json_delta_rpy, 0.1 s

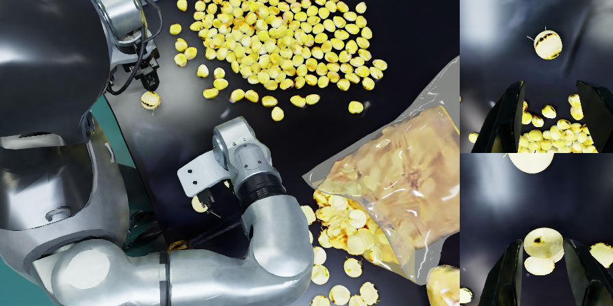R 207 -23 33, -4 -4 -100, -1 100 -4, 31. L 130 196 96, 0 0 -100, -12 99 0, 42. Camera 134 -186 704, 12 30 -95, 92 -38 0

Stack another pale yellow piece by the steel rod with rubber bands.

{"right": {"position": {"x": -13.4, "y": -3.9, "z": -1.7}, "rotation": {"roll": 0.1, "pitch": -0.1, "yaw": -6.0}, "grip": 0.31}, "left": {"grip": 0.51}}
